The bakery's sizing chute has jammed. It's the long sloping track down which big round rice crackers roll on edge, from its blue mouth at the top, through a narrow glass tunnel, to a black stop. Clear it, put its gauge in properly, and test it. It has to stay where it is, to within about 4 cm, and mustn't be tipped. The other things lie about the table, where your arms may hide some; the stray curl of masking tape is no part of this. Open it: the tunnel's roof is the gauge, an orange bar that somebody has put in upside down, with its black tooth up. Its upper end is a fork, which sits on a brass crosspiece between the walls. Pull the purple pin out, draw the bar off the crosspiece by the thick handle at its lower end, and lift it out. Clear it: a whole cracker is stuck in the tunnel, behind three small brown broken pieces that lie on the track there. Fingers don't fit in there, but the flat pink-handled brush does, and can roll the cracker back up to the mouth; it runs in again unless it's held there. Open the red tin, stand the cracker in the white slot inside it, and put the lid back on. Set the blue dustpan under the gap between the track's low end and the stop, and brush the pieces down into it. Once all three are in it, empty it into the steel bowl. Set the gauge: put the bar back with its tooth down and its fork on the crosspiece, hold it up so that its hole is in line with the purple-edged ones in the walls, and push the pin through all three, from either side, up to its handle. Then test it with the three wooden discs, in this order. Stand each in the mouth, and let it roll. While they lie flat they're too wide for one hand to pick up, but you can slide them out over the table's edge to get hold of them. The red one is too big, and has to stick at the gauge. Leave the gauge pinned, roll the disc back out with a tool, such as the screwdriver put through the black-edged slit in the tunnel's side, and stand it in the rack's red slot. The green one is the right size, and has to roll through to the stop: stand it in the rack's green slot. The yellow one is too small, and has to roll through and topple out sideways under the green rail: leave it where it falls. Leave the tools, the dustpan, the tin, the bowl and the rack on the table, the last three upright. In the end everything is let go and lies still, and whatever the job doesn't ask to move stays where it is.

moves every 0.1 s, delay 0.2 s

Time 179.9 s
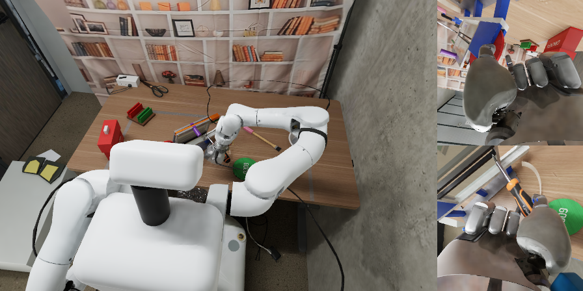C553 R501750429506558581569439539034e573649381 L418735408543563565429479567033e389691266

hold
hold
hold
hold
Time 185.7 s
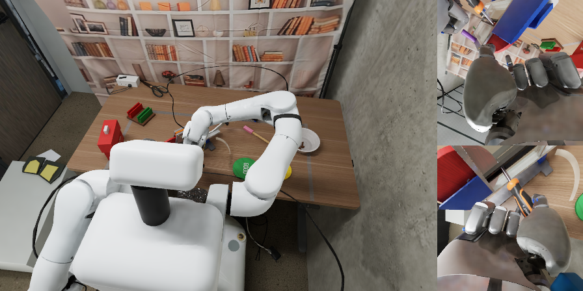C553 R470743417506558582570439538034e549645394 L433721415562553558437488577034e387697271

R493498496
R494498495
R493498495
R493498494
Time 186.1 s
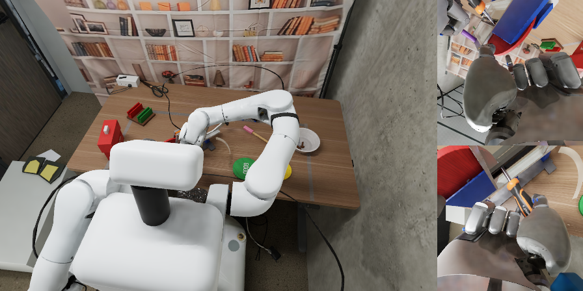C553 R468743415506558582570439538034e547644395 L433721415562553558437488577034e387697271

R493498495
R496499497
R497499499
hold
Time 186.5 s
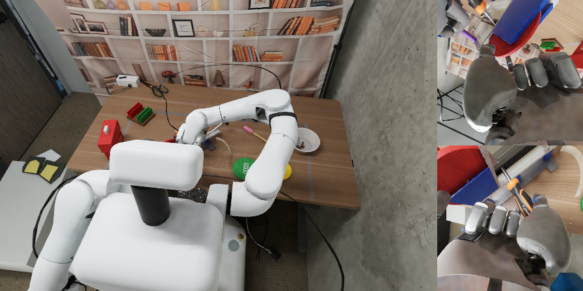C553 R466742413505558582570439538034e545644395 L433721415562553558437488577034e387697271

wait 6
L502500502
L503501504
L503500503
hold
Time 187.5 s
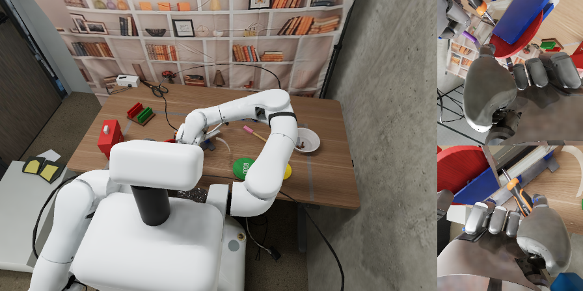C553 R465742413505557582570439538034e545644395 L433721416562553558437488577034e387697271

L500500500500500499465
L500500500500500499465
L499500500500500500492
hold
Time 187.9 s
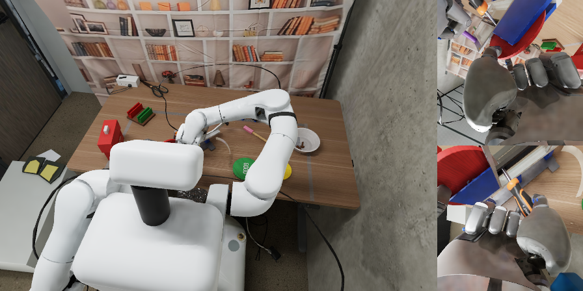C553 R465742413505557582570439538034e545644395 L434721416562552558437489577004e387698271

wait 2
L493498494501501499498
L486495488502501498498
L486491487502501497498
L489489489502501496498
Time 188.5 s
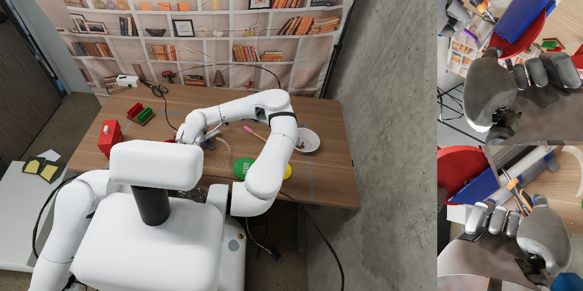C553 R465742413505557582570439538034e545644395 L431720414564550559438488577004e386696270

L495478491504501494498
L498469492506502492498
L501461492509503489498
L502459491510503488498
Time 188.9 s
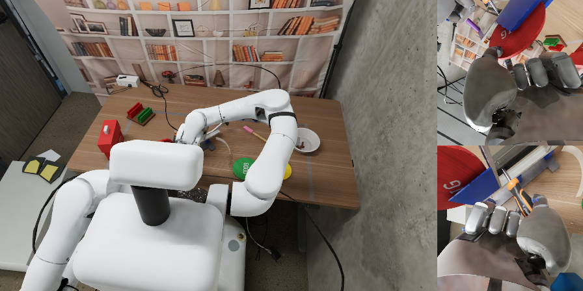C553 R465742413505557582570439538034e545644395 L429712411569541560438490578004e384690267

L503465492509502489498
L504471494508502490498
L502483497505501494498
L501495499
